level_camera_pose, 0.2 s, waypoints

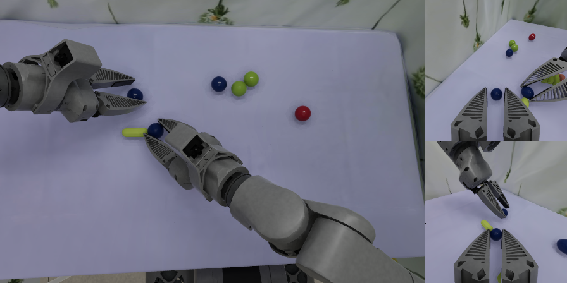R -86 595 150, -60 62 52, 65 0 76, 33. L -137 588 232, 54 79 29, 47 0 -88, 49. Camera 622, 5 98 21, 100 -5 0
R479649288440562552565500576033 L466647308554579529547500412049

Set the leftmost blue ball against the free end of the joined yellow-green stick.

R479649288440562552565500576025 L466649307553580528547499412050
